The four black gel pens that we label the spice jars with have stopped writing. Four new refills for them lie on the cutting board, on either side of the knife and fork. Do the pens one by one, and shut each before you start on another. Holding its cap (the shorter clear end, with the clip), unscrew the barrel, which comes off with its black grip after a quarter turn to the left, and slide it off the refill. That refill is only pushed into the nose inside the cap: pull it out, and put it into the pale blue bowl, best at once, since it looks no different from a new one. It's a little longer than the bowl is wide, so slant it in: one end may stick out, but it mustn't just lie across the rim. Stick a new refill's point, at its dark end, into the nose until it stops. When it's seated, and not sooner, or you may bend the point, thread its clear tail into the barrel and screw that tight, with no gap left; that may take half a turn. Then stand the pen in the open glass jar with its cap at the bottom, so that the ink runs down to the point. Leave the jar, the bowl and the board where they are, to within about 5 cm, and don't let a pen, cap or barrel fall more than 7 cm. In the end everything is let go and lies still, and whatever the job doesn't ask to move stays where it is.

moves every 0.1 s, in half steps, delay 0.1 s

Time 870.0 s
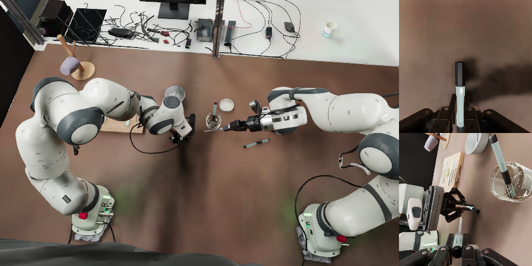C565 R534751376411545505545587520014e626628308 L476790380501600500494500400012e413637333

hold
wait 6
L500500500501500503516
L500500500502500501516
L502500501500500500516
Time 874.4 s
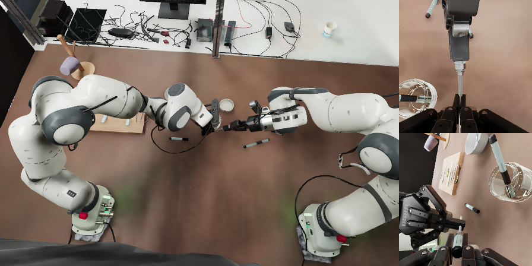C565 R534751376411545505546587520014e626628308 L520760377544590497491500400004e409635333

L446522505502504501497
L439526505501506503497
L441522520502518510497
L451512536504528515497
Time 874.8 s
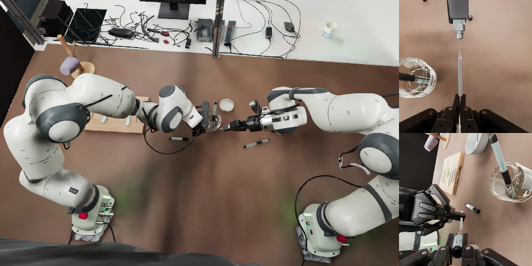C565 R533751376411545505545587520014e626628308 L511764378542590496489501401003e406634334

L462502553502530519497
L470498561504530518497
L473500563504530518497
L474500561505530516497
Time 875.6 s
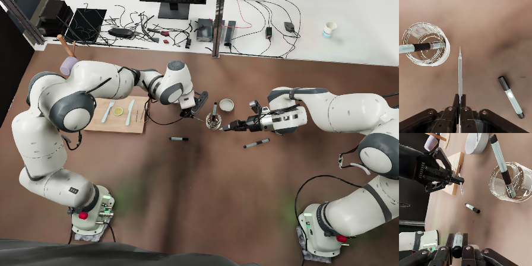C565 R534751376411545505545587520014e626628308 L495766402515598491445501417003e406639342

L471498564511530514497
L473498563511530514497
L472498564513530513497
L471500562513530513497
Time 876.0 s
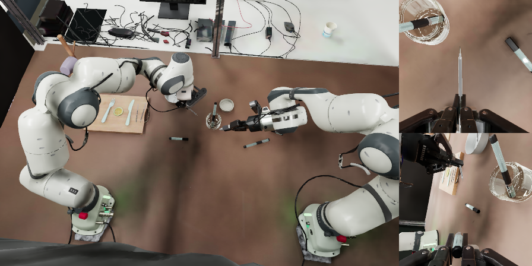C565 R534751376411545505545587520014e626628308 L488765415503600498427501432003e407643346

L474498561514530512497
L471498564514530512497
L471498564515530510497
L473500563515530510497
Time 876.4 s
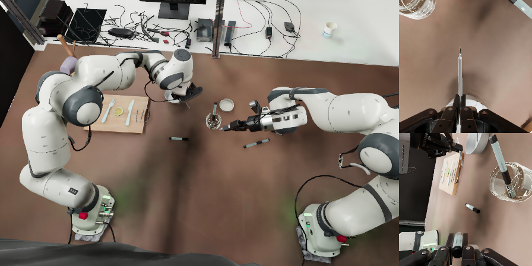C565 R534751376411545505545587520014e626628308 L482765428496600508413500450003e407645349

L473500563516530508497
L472498564517530506497
L472498564516530504497
L471500564516530504497
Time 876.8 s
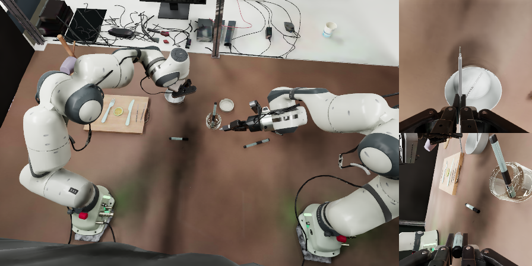C565 R534751376411545505545587520014e626628308 L476764442494597521404500471003e406646351

L474506561518530504497
L474508561519530503497
L484528537517528502497
L491542518513524500497
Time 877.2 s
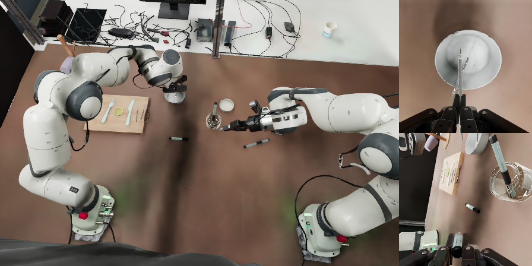C565 R534751376411545505545587520014e626628308 L472765453496594533400500490003e404647353

L501546503512520499497
L500520504507510499497
L497510505
L499512502502502501497
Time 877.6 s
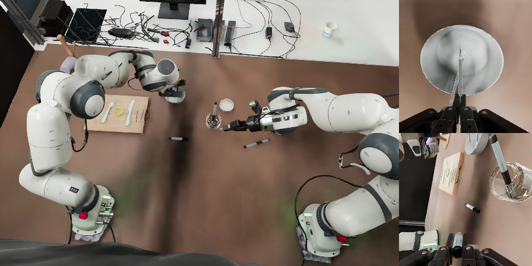C565 R534751376411545505545587520014e626628308 L470773456502591540400500504003e404650356

L500520500
L501520503
L501514503502502501497
L501512503
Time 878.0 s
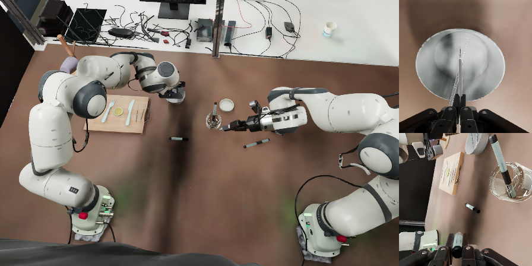C565 R534751376411545505545587520014e626628308 L470777456502591541400500505003e405652357

L502514501503502499497
L501514503
L499506502
L499500502
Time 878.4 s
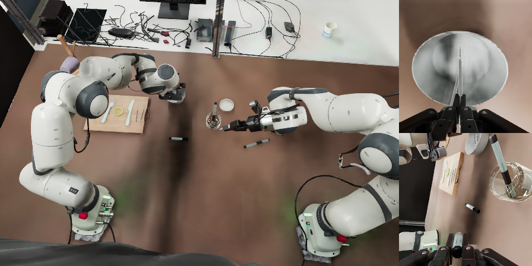C565 R534751376411545505545587520014e626628308 L470779456503591542400500507003e406653357

L501496503
hold
hold
hold
L500500500502500501517
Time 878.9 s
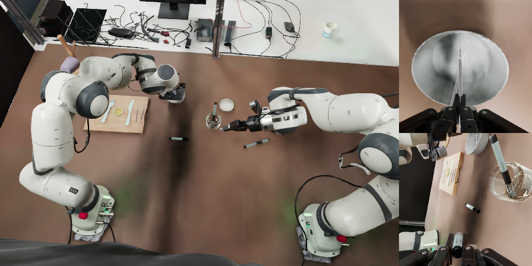C565 R534751376411545505545587520014e626628308 L470779456503591542400500507003e406653358

L500500500502500501517
L500498500500500500516
L500498500500500500506
L498478499496500500500
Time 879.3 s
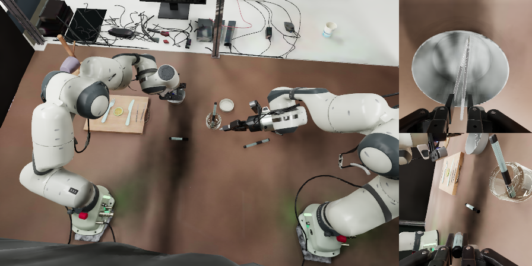C565 R534751376411545505545587520014e626628308 L470779456503591542400500506021e406653357

L502458496490500502500
L487440491486498502500
L475440483488498501500
L459472466489500499500
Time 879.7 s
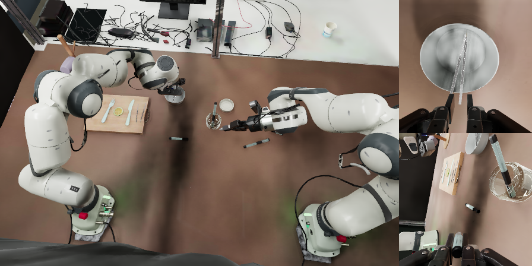C565 R534751376411545505545587520014e626628308 L469770455501593537400499505021e402649355

L447494458488500501500
L442508455487498500500
L446506460487498498500
L445504457489500499500
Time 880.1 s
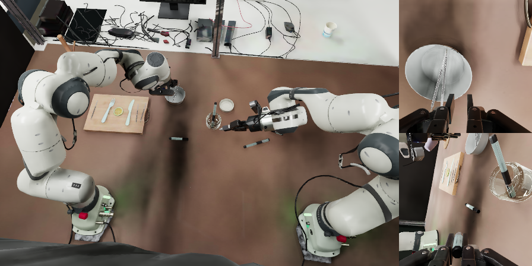C565 R534751376411545505545587520014e626628308 L458768448501596529400499504021e395642351

L445504457489500499500
L444504459489498499500
L444506459489498499500
L445506457488500501500
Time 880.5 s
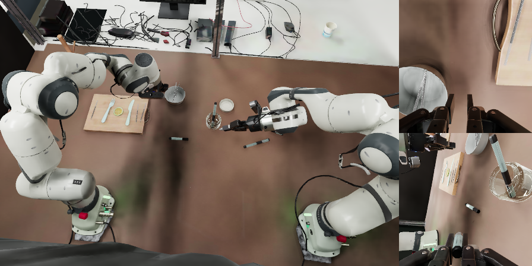C565 R534751376411545505545587520014e626628308 L446769440500598521400500503021e390638347

L445504457489500499500
L446502460489498499500
L444504459489498499500
L445506457489498499500
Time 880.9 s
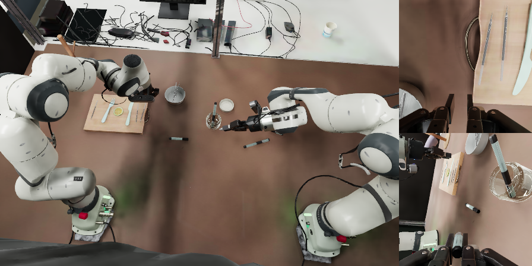C565 R534751376411545505545587520014e626628308 L434771431500599514400500502021e386634342

L447504458489500499500
L468502475494500499500
L474500480494500499500
L476504477493500501500
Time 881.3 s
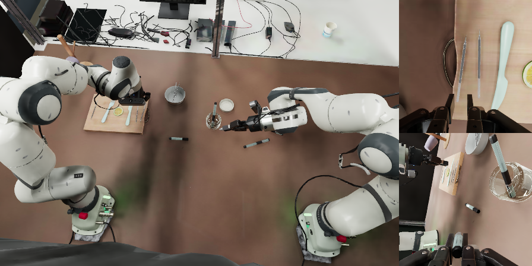C565 R534751376411545505545587520014e626628308 L425772425500600508400500501021e383631337

L466504474493498501500
L479500485
L492508489496500498500
L493514492
